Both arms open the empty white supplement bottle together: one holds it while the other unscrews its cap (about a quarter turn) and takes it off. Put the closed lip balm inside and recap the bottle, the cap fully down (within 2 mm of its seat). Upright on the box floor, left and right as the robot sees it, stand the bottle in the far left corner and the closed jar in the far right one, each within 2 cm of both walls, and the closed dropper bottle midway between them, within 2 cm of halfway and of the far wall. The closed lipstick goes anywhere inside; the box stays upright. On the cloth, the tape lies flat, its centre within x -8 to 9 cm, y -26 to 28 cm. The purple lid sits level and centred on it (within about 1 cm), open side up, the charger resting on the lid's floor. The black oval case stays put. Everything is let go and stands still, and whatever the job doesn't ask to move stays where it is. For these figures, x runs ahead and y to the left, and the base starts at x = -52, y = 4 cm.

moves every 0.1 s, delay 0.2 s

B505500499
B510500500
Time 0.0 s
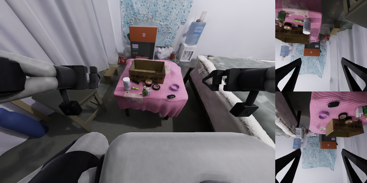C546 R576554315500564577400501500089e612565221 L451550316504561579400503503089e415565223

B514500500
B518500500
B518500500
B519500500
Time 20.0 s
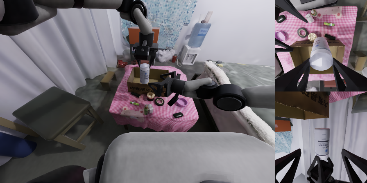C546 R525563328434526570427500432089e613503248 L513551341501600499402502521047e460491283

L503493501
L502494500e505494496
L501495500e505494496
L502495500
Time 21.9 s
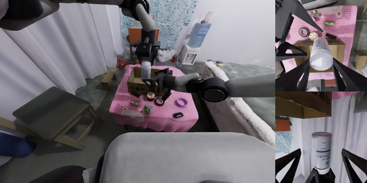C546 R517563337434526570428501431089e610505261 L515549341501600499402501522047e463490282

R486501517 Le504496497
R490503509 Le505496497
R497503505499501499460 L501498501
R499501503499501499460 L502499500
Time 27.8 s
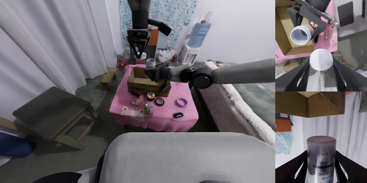C546 R521561354435527571426502432050e608507268 L503538338501600497470497404047e466475257

R522495524 L463512495
R514496515 L475508497
R507504508 L477511497
R503512505 L473516496501501501490
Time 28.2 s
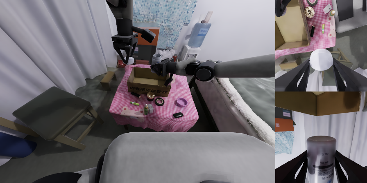C546 R530560363435526572426502433050e608508269 L490542336501600497471497404047e460476253

R502514505500499501490 L467521494
R500507504 L477513498
R495501500 L490520499
R494498499 L494532499
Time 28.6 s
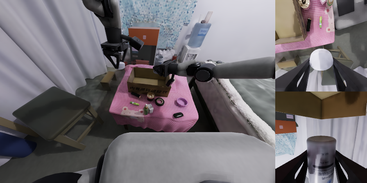C546 R533565365436527572425499433050e608510270 L480547335500600498470498405047e456477251

R495496499 L493542497
R495497499 L494529498
R495497499 L498527499e491507510
R495497499 L499533500e490509513
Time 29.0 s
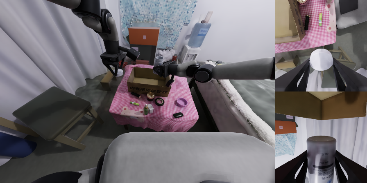C546 R533565365436527571426499433050e608510271 L478559334500600498470498405047e453479253

R496497499 L500543498
R498498500 L498530499
L497529499
L500534500
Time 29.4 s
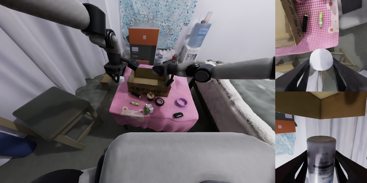C546 R532565365435527571426500432050e608510271 L478570335500600499469499405047e451482258

L499543497e492514520
L498532496e491512515
L501529498
L499532501
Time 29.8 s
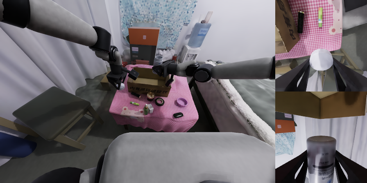C546 R531564365434526571427500432050e608510271 L478583334499600497469497405047e450486264

Re503504499 L499541499
Re503504499 L499531497
R503503500 L498529498e494515514
R502504498 L498529500e493517515
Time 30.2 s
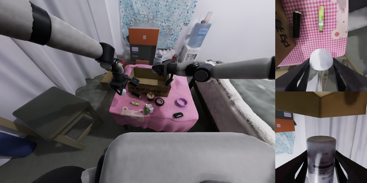C546 R531563366434525571427500432050e608511271 L479595334500600498469498405047e448490270

R501502499 L500531497
L500526496
L499517499
L497515499
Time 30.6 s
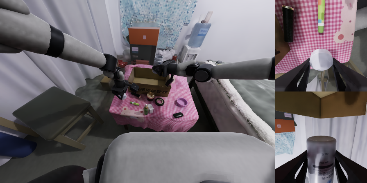C546 R532564365434526571427500432050e609511271 L479603335500600499469499405047e447495275

L497514499
R500498500 L498514498
L498512499e495509505
L498510500e494509504
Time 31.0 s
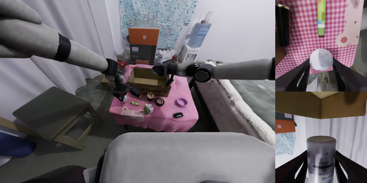C546 R532564365434526571427500432050e609511271 L479608335500600499469499405047e447498277

L500509498
L499508497
L499507498
L500507499
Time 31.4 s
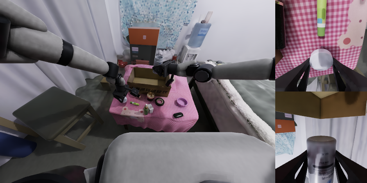C546 R532564365435526571427500432050e609511271 L478611334499600498469498405047e446500279

L500505499501500500516
L499503500501500500516
L499502500500500501515
L499502499
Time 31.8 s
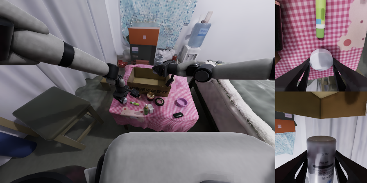C546 R532564365435526571426500432050e609511271 L478612335500600499469499405058e446501279

L499503499
L499502499
hold
hold
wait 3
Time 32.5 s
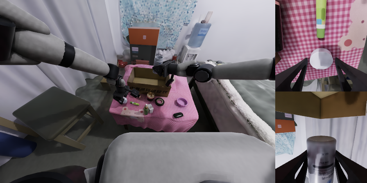C546 R532564365435526571426500432050e609511271 L478612335499600499469499405061e446500279

hold
L500492500
L500484499
L509472496501500501493
L517461496502500502493
L527468492503501504479
L533477493504501505484
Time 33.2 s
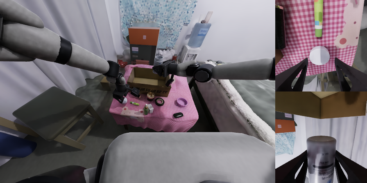C546 R532564365435526571426500432050e609511271 L480605332497600499469498405054e448497277

L536486489502502504492
L535488490503502504496
L532489492504502504500
L530492491502502503500
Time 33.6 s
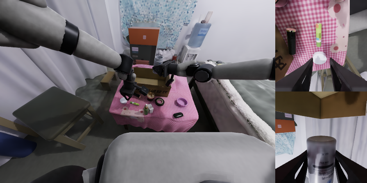C546 R532564365435526571426500432050e609511271 L492598329489599503469499405036e454492277

L523494493501502503500
L515501496
L511507497
L509508497501500500500
